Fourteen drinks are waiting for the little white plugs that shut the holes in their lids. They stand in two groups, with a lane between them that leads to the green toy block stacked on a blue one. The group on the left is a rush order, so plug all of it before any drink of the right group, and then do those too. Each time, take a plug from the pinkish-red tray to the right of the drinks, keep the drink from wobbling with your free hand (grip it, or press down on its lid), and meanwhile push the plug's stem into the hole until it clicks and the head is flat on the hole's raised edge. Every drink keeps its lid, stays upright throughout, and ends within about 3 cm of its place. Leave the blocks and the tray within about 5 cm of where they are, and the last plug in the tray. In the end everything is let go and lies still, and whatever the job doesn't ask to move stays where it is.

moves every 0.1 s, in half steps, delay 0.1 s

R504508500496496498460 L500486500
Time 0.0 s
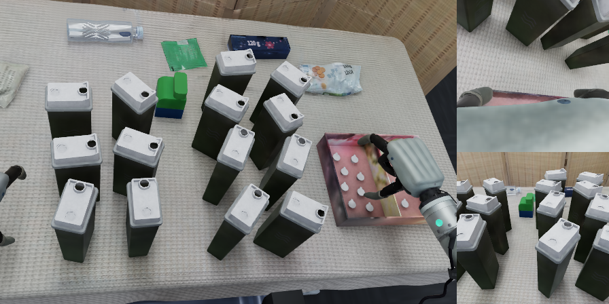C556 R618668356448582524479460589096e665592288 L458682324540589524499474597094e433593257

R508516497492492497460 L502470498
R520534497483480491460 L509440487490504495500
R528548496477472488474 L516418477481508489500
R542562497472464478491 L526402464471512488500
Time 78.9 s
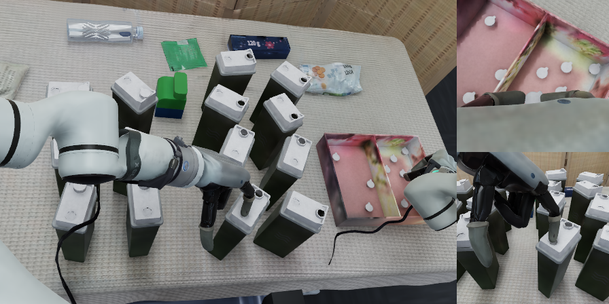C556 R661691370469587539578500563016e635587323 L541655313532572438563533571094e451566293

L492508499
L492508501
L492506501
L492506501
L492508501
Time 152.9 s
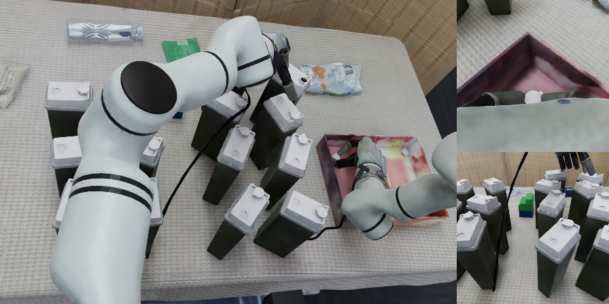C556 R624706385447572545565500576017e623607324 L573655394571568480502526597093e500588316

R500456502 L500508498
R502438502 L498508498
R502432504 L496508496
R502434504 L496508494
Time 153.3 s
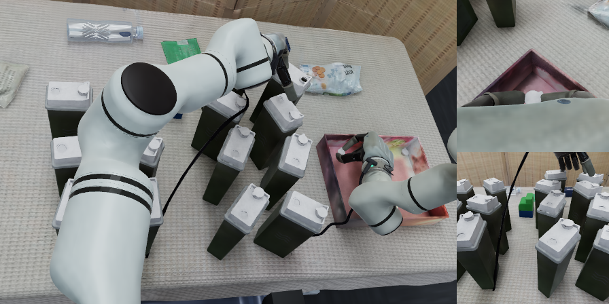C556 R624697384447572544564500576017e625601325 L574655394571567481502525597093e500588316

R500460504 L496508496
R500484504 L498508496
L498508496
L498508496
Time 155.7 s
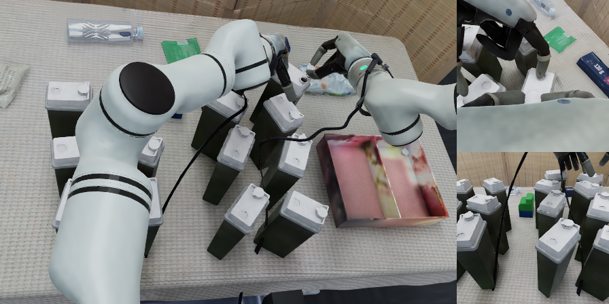C556 R584651400435572525536500593017e617561325 L573656394571567481503525597093e500588316

R504520500 L498506496
R502518500 L498506496
R502516500 L498506496
R504516500 L498506496
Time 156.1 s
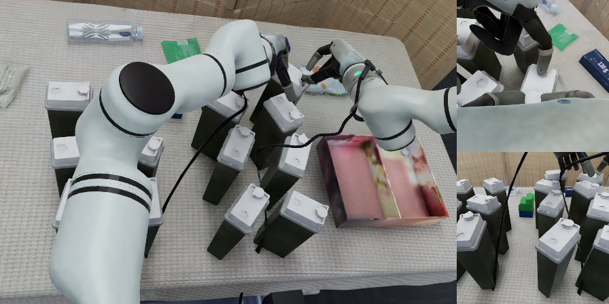C556 R584655400435572525536500593017e616564326 L573656394571568481503525597093e500588316

R504514500 L498506498
R504514500 L498506498
R502514498 L498506496
R502512494 L498506496
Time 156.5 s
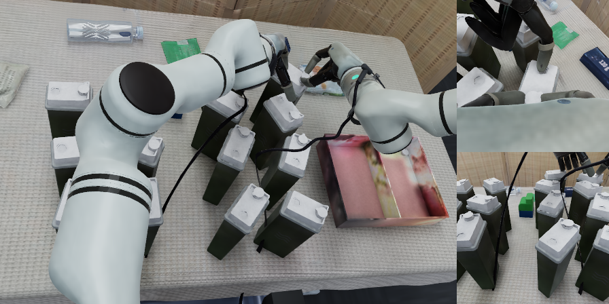C556 R584657400435572525536500593017e616566327 L573656394571568481503525597093e500588316

R502510494 L498506496
R502508496 L498506496
R502508496 L498506496
R502506496 L498506496
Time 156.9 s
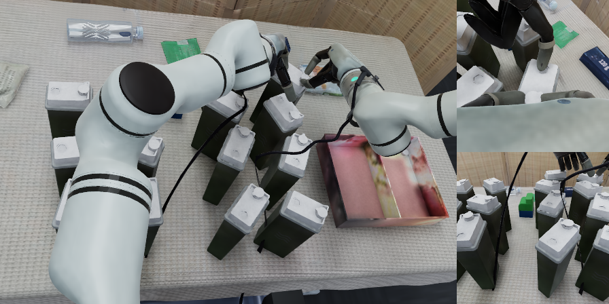C556 R585657400435572525536500593017e616566327 L573656394571568481503525597093e500588316

R502506496 L498506496
R502506496 L498506498
R502506498 L498506498
R502506498 L498506498
R500504498 L498506496
R500500500500500500525 L498506496
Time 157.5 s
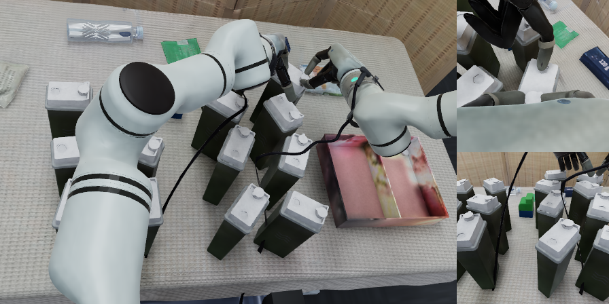C556 R585657400435572525536500593017e616567327 L573656394571567481503525597093e500588316

R500498502500500500525 L498506498
R500498500500500500514 L498506498
R496498496 L498506498
R496492496 L498506496
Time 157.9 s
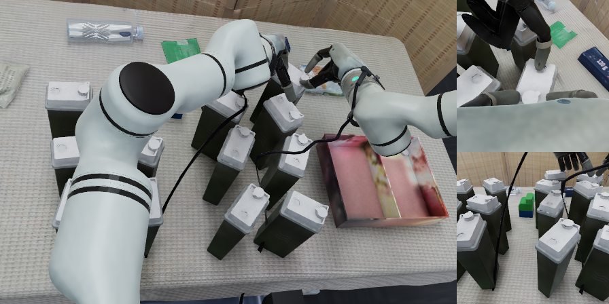C556 R585657400436572526536499593030e616566327 L573656394571568481503525597093e500588316

R498484498 L498506496
R506462502 L498506498
R514442505 L498506498
R550440502502494502500 L500498498
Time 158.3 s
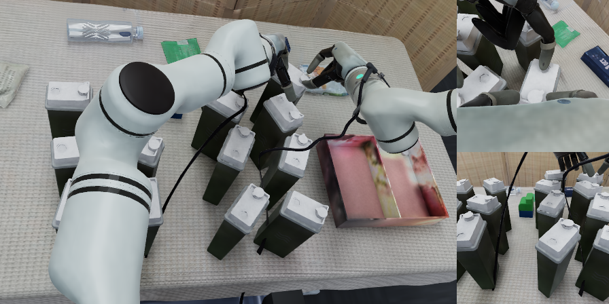C556 R586654399436573524536501593031e619562325 L573656394571568481503525597093e500588316

R582448496502488502500 L500492500
R620462494502488500500 L488474497
R632470491502486498500 L477458494500498502500
R624478489502486498500 L439452484
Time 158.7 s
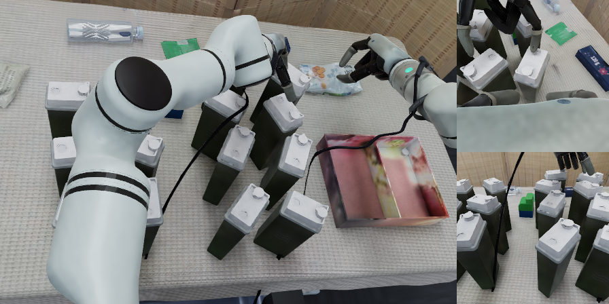C556 R603645397433572518527501596031e633555316 L572653393571568480502526596093e497585316

R610478494502488498500 L406456473504498504500
R576484497502492498500 L379468468505496508500
R550488500502496496500 L377470463505498508500
R518492501 L375474461504498506500
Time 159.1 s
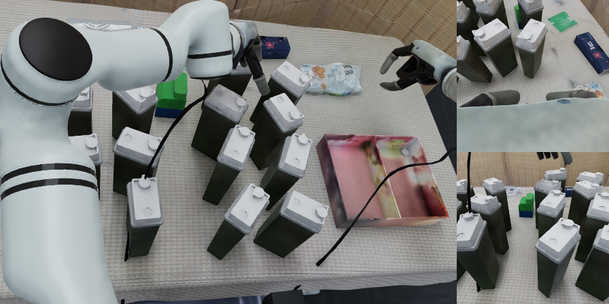C556 R622643395432572513520501598031e646554305 L553646387569570482499525597093e478575312

R506490506 L375474463504498504500
R500490506 L377474463504498504500
R500490506 L377474463504496504500
R502490506 L379474462504496504500
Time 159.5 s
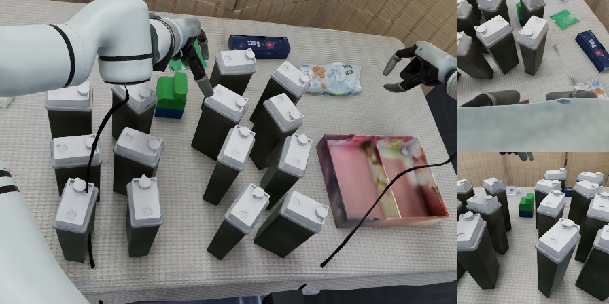C556 R623643395432572512520501598031e647555304 L526642378567573485496523597093e459567300

R500492506 L379474462504498504500
R500494504 L379478460504496504500
R500496502 L377480461502494504500
L377480461502496504500
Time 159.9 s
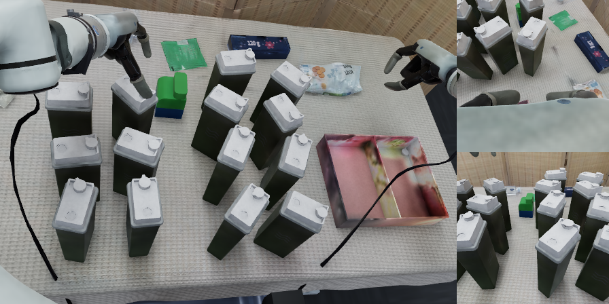C556 R623642395432572513520501598031e647554304 L500639370564576488492521597093e448558284

L375478463504496502500
L373480463504496504500
L373480461504496506500
L375482461503498508500
